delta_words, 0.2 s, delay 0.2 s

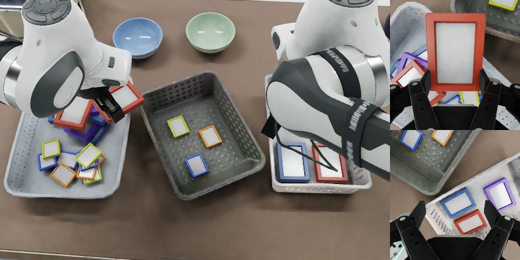R 164 690 406, -9 100 5, 52 0 85, 88. L -203 739 466, 3 99 13, 63 8 -77, 66. Camera 858, -1 88 48, 100 1 0

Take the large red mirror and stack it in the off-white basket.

R left 42 down 5 away 1 tipaway 2 ccw 12 tipleft 3 L right 56 up 11 near 29 tipnear 1 cw 12 tipright 3 close 15
